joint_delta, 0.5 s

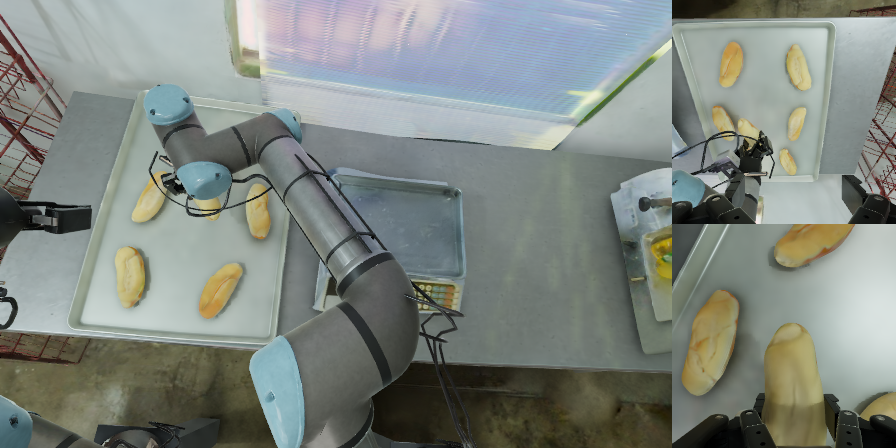R joints 125 -41 53 -102 -90 7, 587 258 107, 0 0 -100, -46 89 0, 55. L joints 71 -127 112 -103 -81 -16, 376 362 432, 49 0 -87, 1 100 1, 88. Camera 165 26 972, 40 -9 -91, 6 -99 13

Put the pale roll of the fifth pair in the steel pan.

R466451553498501597499
